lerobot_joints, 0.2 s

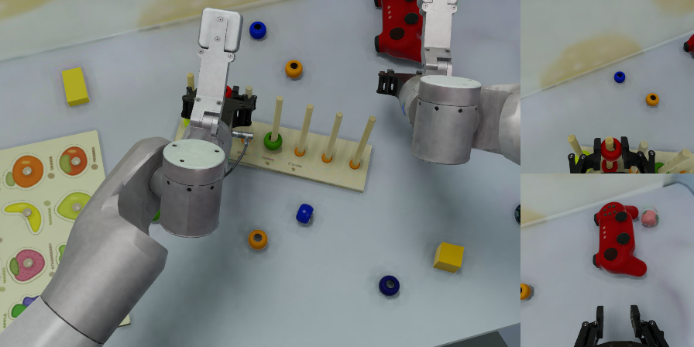R joints 85 46 -115 -97 128 -8 -58, 542 -287 75, 63 -24 -74, -36 -93 0, 33. L joints -44 16 58 -85 -66 41 41, 574 -34 99, 74 -29 -61, -40 -92 -5, 25. Camera 131 44 842, 39 -12 -91, -28 -96 0
{"right_j1.pos": 85.1, "right_j2.pos": 46.1, "right_j3.pos": -114.7, "right_j4.pos": -97.0, "right_j5.pos": 128.3, "right_j6.pos": -7.5, "right_j7.pos": -57.8, "right_grip.pos": 47, "left_j1.pos": -44.1, "left_j2.pos": 16.3, "left_j3.pos": 57.5, "left_j4.pos": -85.4, "left_j5.pos": -66.4, "left_j6.pos": 41.1, "left_j7.pos": 40.9, "left_grip.pos": 35}

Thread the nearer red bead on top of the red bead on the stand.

{"right_j1.pos": 85.1, "right_j2.pos": 46.1, "right_j3.pos": -114.7, "right_j4.pos": -97.0, "right_j5.pos": 128.3, "right_j6.pos": -7.5, "right_j7.pos": -57.8, "right_grip.pos": 46, "left_j1.pos": -43.6, "left_j2.pos": 16.6, "left_j3.pos": 58.0, "left_j4.pos": -85.0, "left_j5.pos": -65.9, "left_j6.pos": 40.4, "left_j7.pos": 40.4, "left_grip.pos": 27}
